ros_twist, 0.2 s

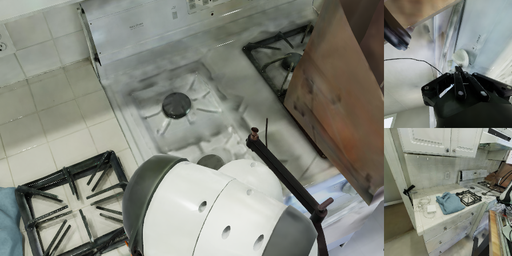R 422 49 -37, 44 6 -90, 39 89 25, 0. Camera 19 -39 1013, 46 31 -83, 56 -83 0

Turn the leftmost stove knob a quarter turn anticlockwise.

twist: {linear: {x: -0.032, y: 0.018, z: -0.003}, angular: {x: 0.01, y: 0.00, z: -0.02}}
gripper: {position: 0.000}
